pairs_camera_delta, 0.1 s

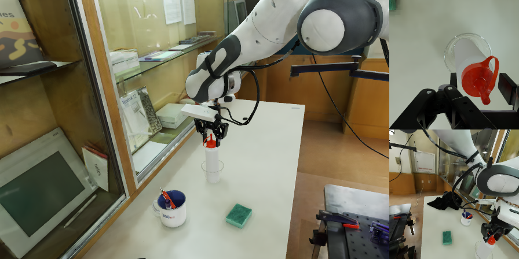R 66 51 983, 6 89 45, -80 -22 55, 56. Camera 674, -6 -89 -45

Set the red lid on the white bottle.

position x=+0 y=+0 z=+0 grip=+8
